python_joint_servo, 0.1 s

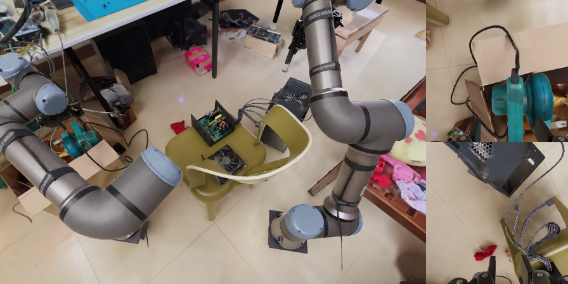R joints -77 -116 -38 -117 107 87, 636 -333 656, -6 29 -96, -98 -19 0, 30. L joints -29 -62 -111 -91 87 200, 298 542 526, 10 5 -99, -58 82 -2, 61. Camera -187 -35 1225, 52 2 -85, 5 -100 1
right.servo_j([-1.340, -2.023, -0.662, -2.041, 1.868, 1.512])
right.gripper.move(0.030)
left.servo_j([-0.504, -1.079, -1.941, -1.591, 1.516, 3.493])
left.gripper.move(0.061)

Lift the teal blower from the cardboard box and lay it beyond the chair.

left.servo_j([-0.454, -1.073, -1.952, -1.586, 1.515, 3.523])
left.gripper.move(0.062)
